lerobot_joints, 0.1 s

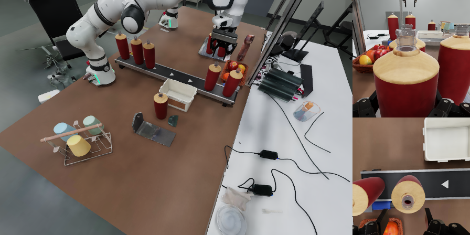R joints 17 55 5 -30 -4 85 108, 726 -284 304, -1 0 -100, -100 -3 1, 60. L joints 13 45 -8 -98 -76 105 143, 653 365 115, 9 -96 -25, -100 -9 0, 77. Camera 835 -1113 772, -22 55 -81, 89 45 6
{"right_j1.pos": 17.3, "right_j2.pos": 55.4, "right_j3.pos": 4.5, "right_j4.pos": -30.3, "right_j5.pos": -3.8, "right_j6.pos": 85.2, "right_j7.pos": 108.4, "right_grip.pos": 68, "left_j1.pos": 12.6, "left_j2.pos": 45.5, "left_j3.pos": -7.9, "left_j4.pos": -98.2, "left_j5.pos": -76.0, "left_j6.pos": 104.5, "left_j7.pos": 143.2, "left_grip.pos": 87}

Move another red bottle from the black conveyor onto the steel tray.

{"right_j1.pos": 17.4, "right_j2.pos": 55.5, "right_j3.pos": 4.0, "right_j4.pos": -30.2, "right_j5.pos": -3.7, "right_j6.pos": 85.2, "right_j7.pos": 108.2, "right_grip.pos": 67, "left_j1.pos": 12.6, "left_j2.pos": 45.2, "left_j3.pos": -7.8, "left_j4.pos": -98.8, "left_j5.pos": -76.2, "left_j6.pos": 105.1, "left_j7.pos": 143.3, "left_grip.pos": 100}
